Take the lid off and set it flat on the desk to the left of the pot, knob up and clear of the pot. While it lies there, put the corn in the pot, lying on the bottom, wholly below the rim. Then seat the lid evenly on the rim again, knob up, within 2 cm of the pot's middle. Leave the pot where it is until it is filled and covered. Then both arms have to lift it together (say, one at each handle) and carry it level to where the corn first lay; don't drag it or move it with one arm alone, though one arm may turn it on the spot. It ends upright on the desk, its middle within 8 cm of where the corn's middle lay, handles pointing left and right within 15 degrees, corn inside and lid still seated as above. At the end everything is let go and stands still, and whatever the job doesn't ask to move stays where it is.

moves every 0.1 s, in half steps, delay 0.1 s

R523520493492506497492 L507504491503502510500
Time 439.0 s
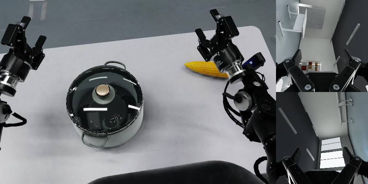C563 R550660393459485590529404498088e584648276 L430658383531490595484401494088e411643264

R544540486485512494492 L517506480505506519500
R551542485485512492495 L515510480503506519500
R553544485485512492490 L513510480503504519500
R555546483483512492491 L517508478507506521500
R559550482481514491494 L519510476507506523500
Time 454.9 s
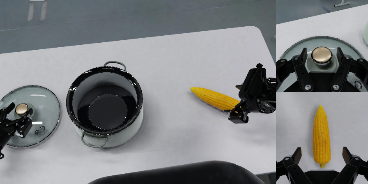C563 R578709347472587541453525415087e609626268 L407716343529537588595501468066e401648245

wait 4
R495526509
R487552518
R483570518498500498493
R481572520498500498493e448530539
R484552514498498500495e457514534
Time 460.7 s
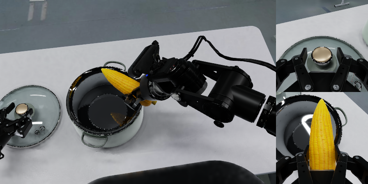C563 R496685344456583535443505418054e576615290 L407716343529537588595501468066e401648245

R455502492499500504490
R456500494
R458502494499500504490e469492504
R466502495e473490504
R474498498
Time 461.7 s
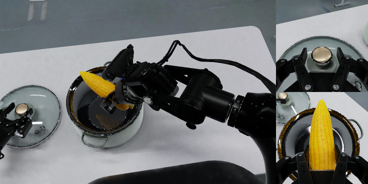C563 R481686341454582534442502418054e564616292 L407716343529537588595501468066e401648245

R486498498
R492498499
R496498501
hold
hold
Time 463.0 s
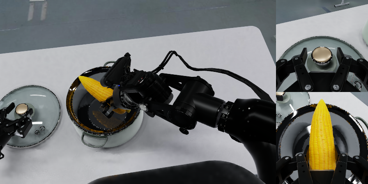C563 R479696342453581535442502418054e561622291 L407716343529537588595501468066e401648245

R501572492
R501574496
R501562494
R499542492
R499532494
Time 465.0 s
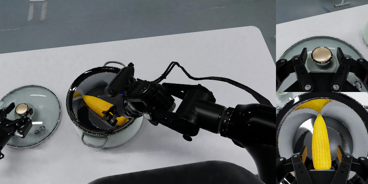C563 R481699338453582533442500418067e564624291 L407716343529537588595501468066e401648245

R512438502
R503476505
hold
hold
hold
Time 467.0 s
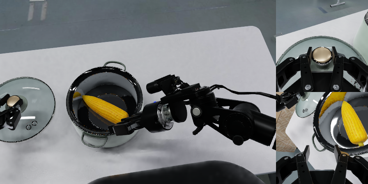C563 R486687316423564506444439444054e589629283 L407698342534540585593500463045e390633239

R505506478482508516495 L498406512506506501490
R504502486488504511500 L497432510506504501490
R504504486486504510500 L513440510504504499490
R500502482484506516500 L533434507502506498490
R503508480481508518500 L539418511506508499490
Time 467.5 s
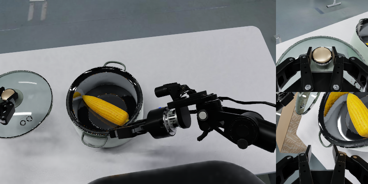C563 R487688311417555502450426455049e592633280 L410684342538540583591499459045e387625236

R502510482479508517493 L551440511506508501490
R502512484480508515493 L565464509506506501490
R502512484482508516495 L578474507504508499490
R499506490488504511500 L550480507502506498490
R499508492486504510500 L550486507504506499490
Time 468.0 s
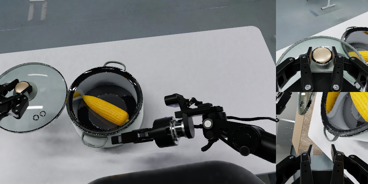C563 R487690307410543499459414471042e594639276 L424676343542540582589500454045e386621236

R497508490484506514500 L561492509504504499490
R498516486482506516500 L584494506503508496490
R497510490488504511500 L554490505504506499490
R497514492486504510493 L552488507504504499490
R495514491484506514493 L563490509504504499490
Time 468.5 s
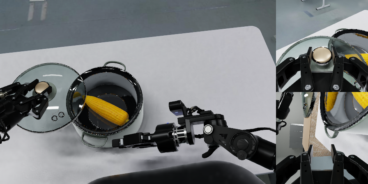C563 R487692304406533498468407483040e594644273 L437677343545540580587501451045e388624240

R497522490480506515500 L586490506505508497490
R497514490486504510500 L554490505502506498490
R495518493486504510500 L552490505502506498490
R493520495484506514500 L563492509504504499490
R493528493482506516500 L584492506505508497490
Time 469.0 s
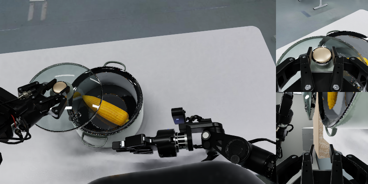C563 R486695303402521499479402497035e591650271 L450679344547540579586501448045e390628244

R495518493486504510500 L558488504505506497490
R493520495486504510493e479534479 L554488505504504499490
R492520497486504512493e471540478 L560492506502504498490
R491526495484506512495 L570490504503508496490
R490518497486504512500 L556488506504506499490
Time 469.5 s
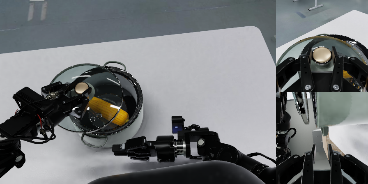C563 R485701302401511500489401510029e585658267 L466680344551540577583500445045e394632250

R494510499493502507500 L531488506
R496504497 L527488506
L527488506
Re500510488 L532486504502504498490
Re500510486 L526486504
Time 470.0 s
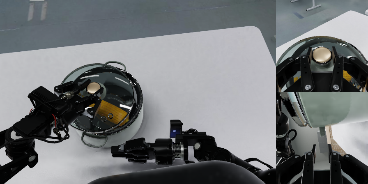C563 R484702302400507501493401515028e581661266 L473680344552540576582501443045e397635254

L522488505
L520490505
L520488505504502499490
L519488507
L513488506
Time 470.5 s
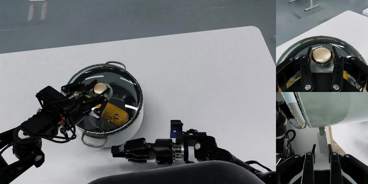C563 R484702302400507502494401515028e581662265 L478681344553540575582501442045e399636255

L509486505
L505486505
L505486505
L503486505
L503486505
L504488503
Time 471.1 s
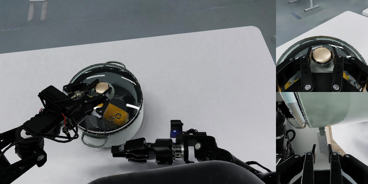C563 R484702302400507502494401515028e581662265 L479680345553539575581501442045e400637256

L502492502
L500496502
hold
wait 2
R485502506 L498510502
R470502512 L494522501
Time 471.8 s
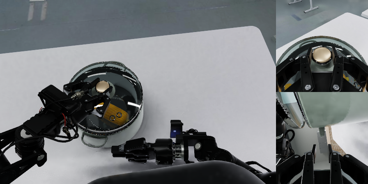C563 R483702302400507502494401515028e581662265 L479679345554538576581501442045e400637256

R464500513 L497526495
R468498512 L501522494
R475498509 L503512496
R481496507 L503512496
R485496506 L503512496
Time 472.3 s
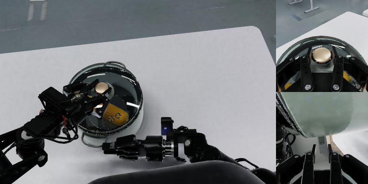C563 R477703305400507502493401515028e574663267 L478682346553538576581502442045e400638256

R485498506 L503512496
R485498506 L501510496
R485498506 L501512494
R487498506 L501514494
R492498503 L501514494
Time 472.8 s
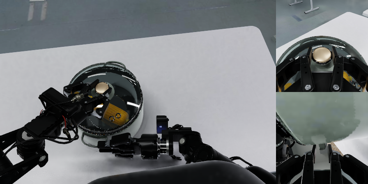C563 R473703306400507502493401515028e570663268 L478683346554537576581502442045e401638256

R496498499 L501514494
L501514494
L501514494
L499512494
L499512494
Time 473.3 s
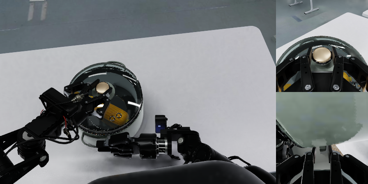C563 R472703306400507502494401515028e569663268 L479683346554536576581501442045e401639256

L499512494
L498504500
hold
hold
R502500502500500500472
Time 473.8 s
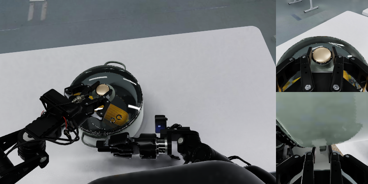C563 R472703306400507502494401515028e569663268 L479684345554538576581501442045e401639256

R500500500500500500472
R500500500500500500485
R500496502500500500488
R500496502500500500488
R500496502500500502488
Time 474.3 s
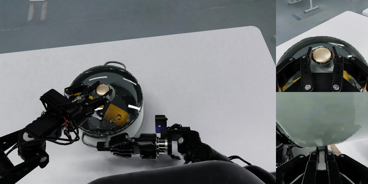C563 R473704306400508501493401515013e569663268 L479684345554538576581501442045e401639256

R494496501500504502490 L500500500500506500490
R490496503500508500490 L500500500500508500490
R481496503500514500490 L498500500500514500490
R475496505500518502490 L500500498500520500490
R469496504499522504490 L501502496500526500490
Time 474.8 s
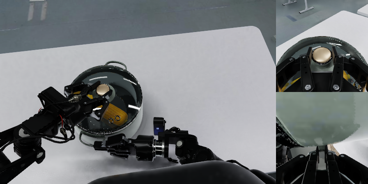C563 R470704307401508509493401515013e570664266 L479684345560537571576501435045e401638256

R465496505497524504490 L503502496500528500490
R475496503498514502490 L503502496500518500490
R480496501500512502490 L505502497498516500490
R477496505500514502490 L507502495498518500490
R477496503500514502490 L507502495500518502490
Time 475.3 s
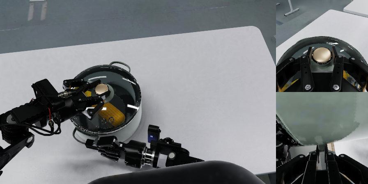C563 R464704309403507525497401516013e569668260 L478684345572537559563501423045e401635259

R482496501500510502490 L507502493500512500490
R484496500500508502490 L507502493500512500490
R484496502500508502490 L509502493500514500490
R483496504500508502490 L509502493500514500490
R486496502e493498505 L509502493500510500490
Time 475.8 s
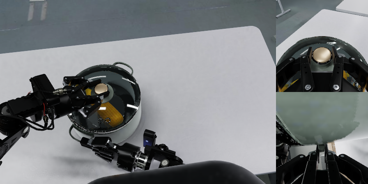C563 R460704310406507534499401516012e567670257 L478684345577537552555501417045e403635261

R488496500500504500490e495496507 L509502491500508500490
R490496501500504500490 L509502491500510500490
R492496499 L509502491498508502490
R494496497 L509502491e501490506
R496496497 L509502491
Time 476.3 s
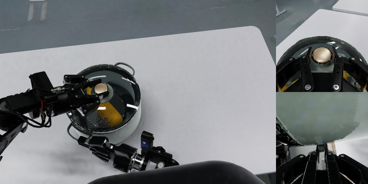C563 R459704311408507538500401517012e565670258 L478684345579538548552501414045e404634263

R496496497 L509502491
R496496497 L509502491
R496498497 L509502491
R496498497 L509502491
R496498497 L509502491
R496498497 L509502491
R499498496 L509502491
R499498496 L509502491
R499498496 L509502491
R498498498 L509502491
R498498498500498500518 L509502491500504498528
R498498498500498500518 L509502491500504498528
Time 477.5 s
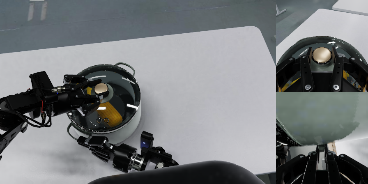C563 R459703311408507538500401517014e565670258 L478684345579538548551501414046e404633263

R500500500500500500514 L509500493500502500524
R507512505 L502492502502500500507
R507512505 L498494502
R506510503 L497496504
R504506503 L499496504
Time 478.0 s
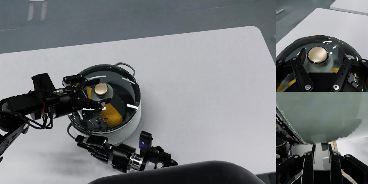C563 R458702311407505537501401517029e566670258 L480685343580538546550500413072e404633263

R523502483500494498500 L477482491493492495500
R543498464500486498500 L452470479485486490500
R536502473500490498500 L458482484489488492500
R546502486503492496500 L474494486491488493495
R561496484505488495500 L480494481489484490495
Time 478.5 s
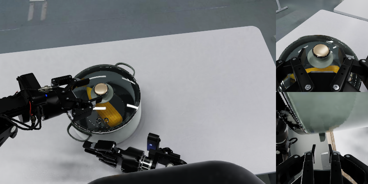C563 R464702306405507530498401516029e573669257 L473680341578537550556492418071e398631258

R577498486505488491500 L475496476487482490500
R549500493503494494500 L482498483491490493500
R550498501505494493500 L488502484493488493500
R563494501507492491500 L490502483491482489500
R578494509508492489500 L489506476490482486500
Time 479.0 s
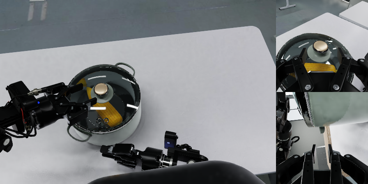C563 R478701303403511523492401512029e586665258 L469679337574535558566481427068e394630251

R552496507505496493500 L492506485493488491500
R547494523507498493500 L494506485493488493494
R556490530509496491500 L494504483493484489494
R569490542512498489500 L495508477492482487500
R546492529507500493500 L496508483493488491500
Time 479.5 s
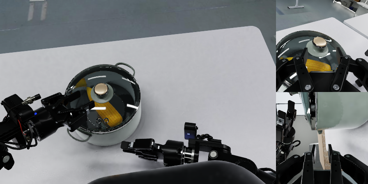C563 R493700306403517519483402506029e595658259 L467679334569531566573470438063e391631245

R539494536507500493500 L496506483493488491500
R542492546507500491500 L494504483491484489500
R552488562510502489500 L495510477490482486500
R535490541507502493500 L496506485495488491500
R528490546507504495500e499496506 L496508483493488491494e497498492
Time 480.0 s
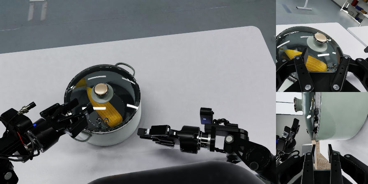C563 R504699316405524520476403500029e599652262 L466680330562529572577459450063e390632241

R530492557509504493500e495498509 L495506481491484489494
R537494566509506491500 L495510475491484489500
R523492541507504495500 L496508483493488491500
R513492548507506493500 L496508483491488491500
R513494564507510491500 L495506481492484487500
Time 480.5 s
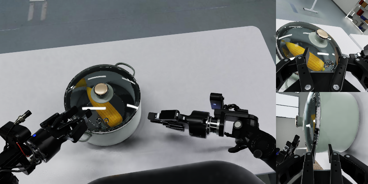C563 R512699329408529526469405495029e598650265 L465681326555528578578450463058e390633238

R514492577509512491500 L495508477492482485500
R505492549507506495500 L496508483493488491500
R493496550507508493500 L500508482493490491493
R485500565509514491500 L497506481492486487493
R480498574509516491500 L497510475490482484500
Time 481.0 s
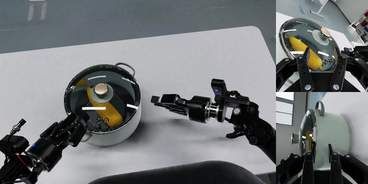C563 R514699344413535536460408493029e593649270 L463682322548528584577441476054e390635234

R483496546505508495500 L498506484493488489500
R476496545505510495500 L500508482493490489500
R470504558507516491500 L497508481492486487500e506526469
R459502565507518491500 L497510477490484484500e509532461
R468498540505512497500 L499510482491488489500
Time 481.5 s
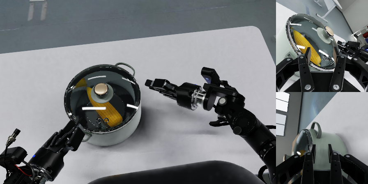C563 R510701359422539549452413494029e584650275 L462683318539528588572431490051e391639230

R468496538505512497500 L497512479490484484494
R471504550505518493500 L496512473487478478494
R473498533503510496500 L496518467485476476493e523540449
R483494508 L496518469485474476495e529544439
R498496502 L494524469482474473494
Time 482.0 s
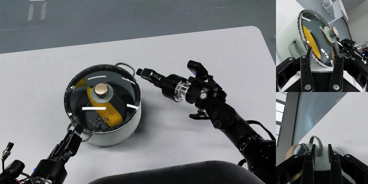C563 R504701368430541559447415496029e575650279 L460686313528531591560420509044e394646221

R498496502 L496522473483476473495
L497526477483476473494e535534450
L499528478483476473500e544538444
L499530480482478473494
L498528486483480477495
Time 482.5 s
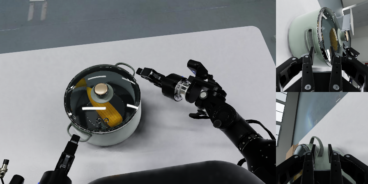C563 R504701369430541559447415496029e575650279 L459692307516539591536412532036e402654210

L499520492490486484500e537524465
L503518496492490487500e542524461
L499520496491490489500
L501518496491492489500
L501518496491492491500
